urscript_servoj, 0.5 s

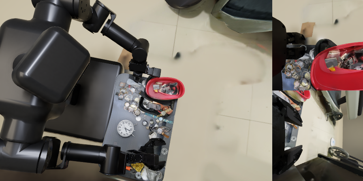R joints 9 -8 2 -101 -5 32 6, 484 -225 179, 80 13 -58, 16 -99 -1, 82. L joints -4 21 -24 -80 66 62 43, 251 193 14, 0 0 -100, 0 -100 0, 15. Camera 295 -72 1277, -3 13 -99, 98 19 -1
servoj([0.1560, -0.1477, 0.0347, -1.7637, -0.0881, 0.5519, 0.1053]) # right
rq_move(0) # right
servoj([-0.0756, 0.3724, -0.4241, -1.3889, 1.1580, 1.0860, 0.7496]) # left
rq_move(209) # left

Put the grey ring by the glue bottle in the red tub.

servoj([-0.0726, 0.3716, -0.4194, -1.3969, 1.1659, 1.0921, 0.7631]) # left
rq_move(212) # left
